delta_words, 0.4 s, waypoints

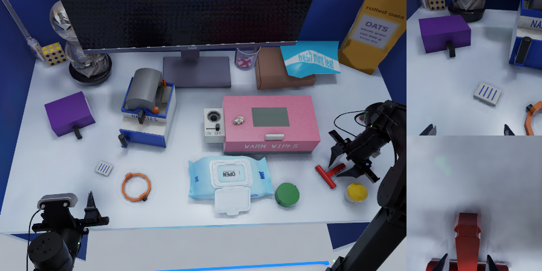R 400 831 329, -26 95 -15, 52 1 -85, 30. L -287 754 221, -6 33 94, 100 -6 8, 55. Camera 851, 2 89 46, 100 -2 0

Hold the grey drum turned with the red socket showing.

R left 17 up 22 near 6 tipaway 9 tipright 15 open 1 L right 68 up 20 away 78 tipaway 10 cw 7 tipleft 1 close 25
